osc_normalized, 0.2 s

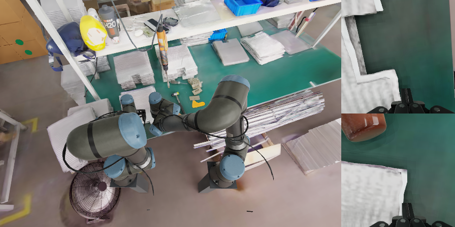R 363 112 24, 0 -1 -100, -88 -47 0, 0. L 300 266 23, -18 -4 -98, -96 -21 18, 0. Camera -192 -1 1055, 52 2 -85, 1 -100 -1

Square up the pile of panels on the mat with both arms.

[-0.035, -0.066, 0.255, 0.007, 0.003, -0.001, 0.09, -0.012, 0.069, 0.257, -0.003, 0.006, 0.001, 0.08]
